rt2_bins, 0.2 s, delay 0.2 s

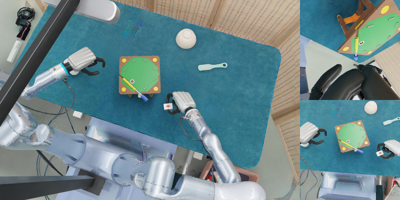R 313 -171 182, -33 69 -64, 90 44 0, 24, tips -21 91 116, -41 110 144, -39 76 93, -50 75 74, -64 75 60. L 352 160 253, 0 -69 -72, 83 -41 39, 26, tips 11 94 120, 34 114 148, 30 72 85, 43 78 70, 57 75 56. Camera 7 -193 1224, 28 10 -95, 34 -94 0

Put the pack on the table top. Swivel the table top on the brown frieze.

0 140 147 135 128 128 125 255 128 128 128 128 128 128 128 128 128 128 128 128 128 128 128 133 151 131 128 128 128 178 128 128 128 128 128 128 128 128 128 128 128 128 128 128 128
